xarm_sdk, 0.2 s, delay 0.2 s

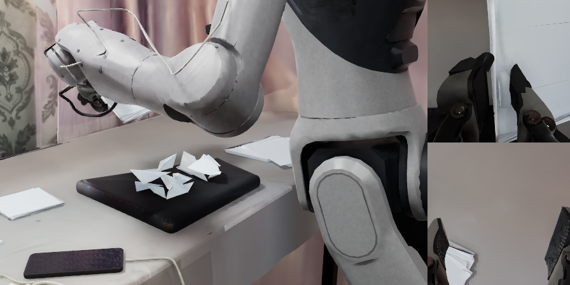R 475 -344 165, 33 23 -91, 26 -95 -14, 88. L 431 203 196, 55 -68 -49, -42 -73 53, 12. Camera -445 994 451, 57 -77 -30, -80 -60 0
right.set_servo_cartesian([475.2, -343.7, 165.0, -171.2, -22.2, 11.9])
right.set_gripper_position(622)
left.set_servo_cartesian([431.0, 203.1, 195.6, 132.7, -43.5, 6.6])
left.set_gripper_position(86)

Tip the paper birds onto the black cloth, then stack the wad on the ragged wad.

right.set_servo_cartesian([475.1, -343.9, 164.9, -171.2, -22.2, 11.9])
right.set_gripper_position(624)
left.set_servo_cartesian([422.0, 148.2, 206.0, 131.7, -33.2, 3.6])
left.set_gripper_position(0)
